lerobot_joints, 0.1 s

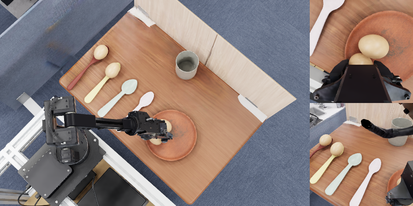R joints -40 4 43 4 42 -79, 184 -154 34, 0 -1 -100, 58 -82 1, 43. Camera 51 -298 1210, 17 18 -97, 67 -74 -2
{"j1.pos": -40.3, "j2.pos": 4.0, "j3.pos": 42.7, "j4.pos": 4.2, "j5.pos": 42.5, "j6.pos": -78.5, "grip.pos": 84}

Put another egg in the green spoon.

{"j1.pos": -39.4, "j2.pos": 0.2, "j3.pos": 41.0, "j4.pos": 3.1, "j5.pos": 47.7, "j6.pos": -75.4, "grip.pos": 70}
